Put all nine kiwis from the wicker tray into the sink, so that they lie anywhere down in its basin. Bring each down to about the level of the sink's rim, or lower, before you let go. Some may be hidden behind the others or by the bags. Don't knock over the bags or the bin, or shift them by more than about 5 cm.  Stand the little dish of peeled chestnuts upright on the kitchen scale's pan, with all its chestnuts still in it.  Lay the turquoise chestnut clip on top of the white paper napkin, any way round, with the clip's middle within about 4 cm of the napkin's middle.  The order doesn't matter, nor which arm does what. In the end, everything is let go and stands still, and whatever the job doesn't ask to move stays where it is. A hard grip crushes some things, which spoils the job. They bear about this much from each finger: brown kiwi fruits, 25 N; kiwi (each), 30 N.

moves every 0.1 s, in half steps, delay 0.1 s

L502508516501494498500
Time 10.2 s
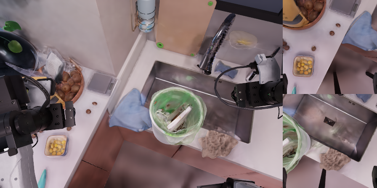C563 R577631318496589546599497513098 L431631302494588547599501511098

L504516532500488496500
L507530559501480492488
L505538578503472488488
L504538581503468486494
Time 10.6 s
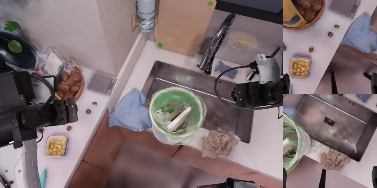C563 R577631318496589546599497513098 L433633306494589546599499515090

L499536584505464487492
L498534585508462486492
L496536585508462486495
L495540587508460486493
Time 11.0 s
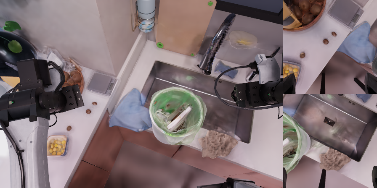C563 R577631318496589546599497513098 L434641318494589544595492529079

L493540588508458486493
L493536581507460488500
L488534584510460487494
L485528586512458487494
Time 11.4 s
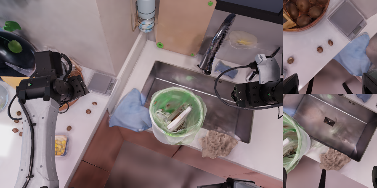C563 R577631318496589546599497513098 L433650329492591542588487546072

L484518578513462488500
L481524579512460487495
L479528578510460487495
L480524570509464489500
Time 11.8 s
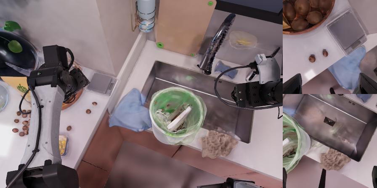C563 R577631318496589546599497513098 L431657339491591541577480561064

L476532570509462489500
L470534568508458486500
L471526562509464489500
L468534563507462488493
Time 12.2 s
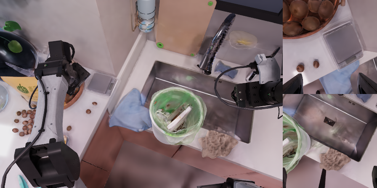C563 R577631318496589546599497513098 L429664349490591541564475572063

L459538559506458485493
L459530553507462488500
L455536547507462488500
L458534539504464489500
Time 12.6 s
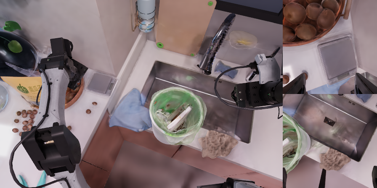C563 R577631318496589546599497513098 L425671356489591540549470582056

L459530544506466490500
L469522535506474491500
L472522526503476493500
L474516522503480493500
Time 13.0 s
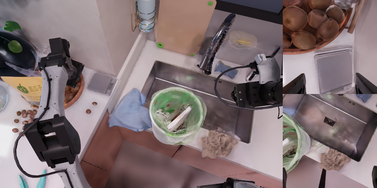C563 R577631318496589546599497513098 L420676361488591539536467587056

L474516522502480494500
L474518516500482494500
L478520513500486494500
L481518510500488496500
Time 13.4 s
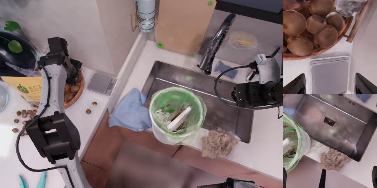C563 R577631318496589546599497513098 L417678364487591540527464590056

L483518510500488496500
L484516513500488496500
L485514511500490496500
L487512506499492497500
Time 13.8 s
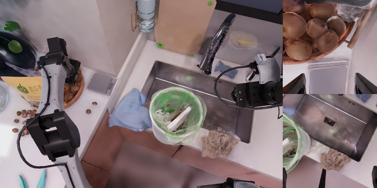C563 R577631318496589546599497513098 L415680365487591540522464590056

L489510500497494497500
L493508501
L494508500
L494510498
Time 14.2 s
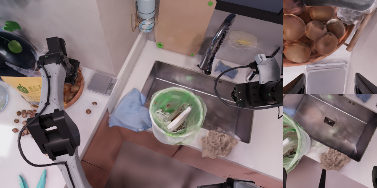C563 R577631318496589546599497513098 L415680366487591540520463591056

L494512498
L496510499
L498506499
hold
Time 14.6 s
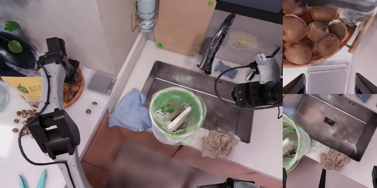C563 R577631318496589546599497513098 L414681366487591538519464591056

hold
hold
hold
hold
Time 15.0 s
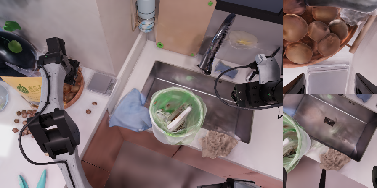C563 R577631318496589546599497513098 L414681366487592538518464592056

hold
L497514507
L495530513501498503500
L491556522503498503495
L488570530504498506495
L488572525502498505500
L487566523502496505500
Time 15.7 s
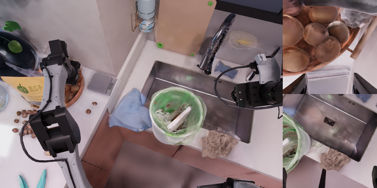C563 R577631318496589546599497513098 L413688369487591539518464591052

L487554521502498505500
L488542519502498505500
L490538515500498506500
L488532513
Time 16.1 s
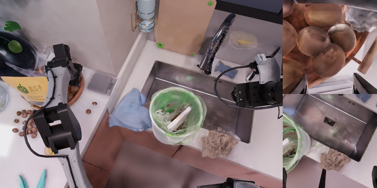C563 R577631318496589546599497513098 L412696371487591539518464591052

L488522513502498505500
L490516513502498505500
L490516513
L490518513
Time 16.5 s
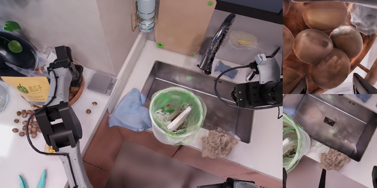C563 R577631318496589546599497513098 L412700372486591538518464592052

L489514511
L491508507502498505495
L491504505502498505495
L491502505502498505495
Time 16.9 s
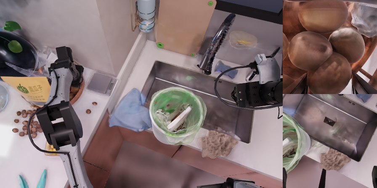C563 R577631318496589546599497513098 L412701373486591539518464592049

L492504503500498504495
L492504503500498504495
L492504503500498504495
L495504502501500503508
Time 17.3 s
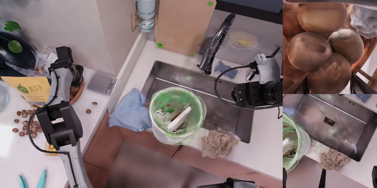C563 R577631318496589546599497513098 L411701374485591539518464591046

L495502502
L497502501
hold
hold
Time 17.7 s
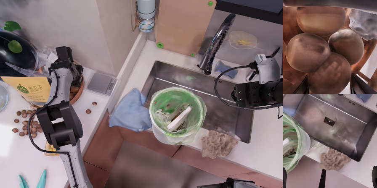C563 R577631319496589546599497513098 L411701374484591540518463591046

L499488497
L498472495
L497452490
L498432488
L500412485
L505396483
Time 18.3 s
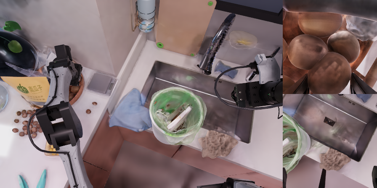C563 R577631319496589546599497513098 L410698374484591539517464592046

L529384477501508503500
L551378469503514503500
L578392462504524506500
L596398465510534508500
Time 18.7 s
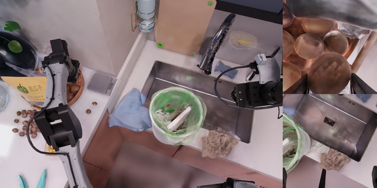C563 R577631319496589546599497513098 L411689372483591538519465592046

L602414472511536509500
L599432484517542511500
L593446488519544512500
L571452490518536509500
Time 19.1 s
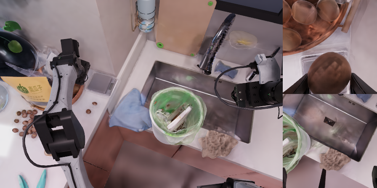C563 R577631319496589546599497513098 L426683366487590541535466587046

L575454496522540509500
L581454498526544510500
L568454497523538507500
L579456502525542508500
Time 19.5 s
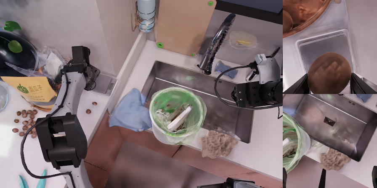C563 R577631319496589546599497513098 L436685363489589545552466579046

L583460503527548509500
L567460499524538505500
L576464498524542505500
L581464502526546506500
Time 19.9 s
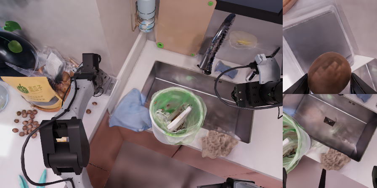C563 R577631319496589546599497513098 L445688362494586550566466567046

L593474494527554509500
L603480496526558510500
L605482501529560509500
L601482506529560509500
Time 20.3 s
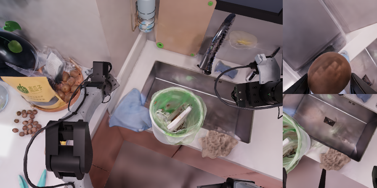C563 R577631319496589546599497513098 L457694359501584554581468549046

L597484511531560508500
L595486515531560508500
L596498519529560509500
L598510520526562510500
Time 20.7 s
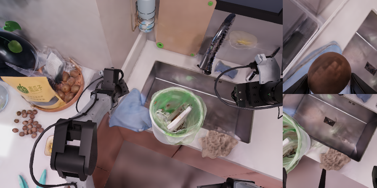C563 R577631319496589546599497513098 L469697359511580559593470523046

L574512515519546506500
L572524510515546506500
L573526512515548506500
L564514513516542504500
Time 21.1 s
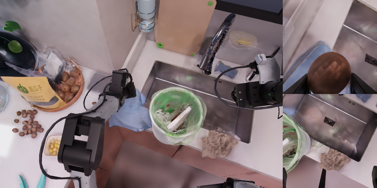C563 R577631319496589546599497513098 L478703361519577560597475502046

L573518517516546504500
L579512528520548504500
L572498531519542501500
L575508533519544501500
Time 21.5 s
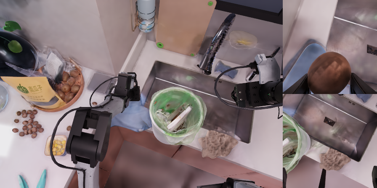C563 R577631319496589546599497513098 L485712363526578557597480484046

L577512533518548503500
L569504532519542501500
L572514529518546503500
L577518529518550503500
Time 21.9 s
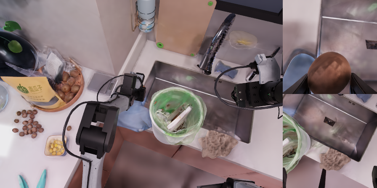C563 R577631319496589546599497513098 L492719366532577555593485467046

L571510533517544500500
L574516530517546500500
L578520527516550502500
L572512525514544502500
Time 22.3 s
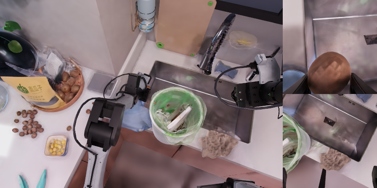C563 R577631319496589546599497513098 L499726371538576553587491451046

L574524519512546503500
L575532513509548504500
L570528513508546501500
L567538505506542500500
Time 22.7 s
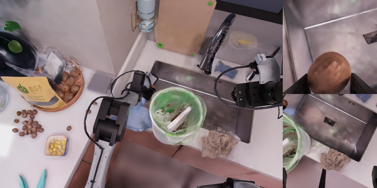C563 R577631319496589546599497513098 L507734377544575550577498436046

L563538499504538500500
L560534501503534497500
L555528496501530496500
L550514494502526494500
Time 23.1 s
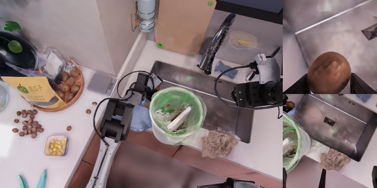C563 R577631319496589546599497513098 L512742379547575546569502427046

L543504494503522493500
L541498495501518492500
L538496496502516490500
L538496496502514490500
